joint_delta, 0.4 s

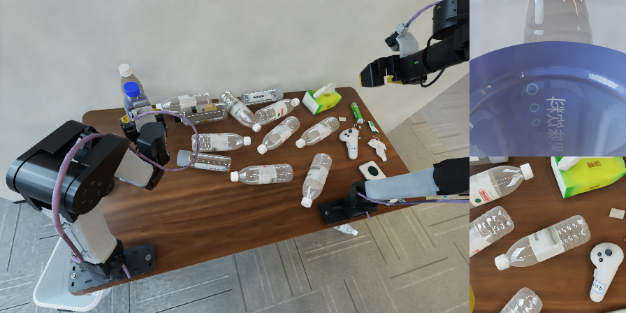R joints -13 77 98 -83 -7 -11, 276 -408 322, 48 1 -88, 0 -100 -1, 94. L joints -32 108 31 69 -45 -4, 404 254 126, 97 24 -11, 24 -97 -4, 67. Camera -69 145 687, 43 -23 -87, -24 -96 13

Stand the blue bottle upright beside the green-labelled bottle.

R500500500500500500501 L520593508609509491493
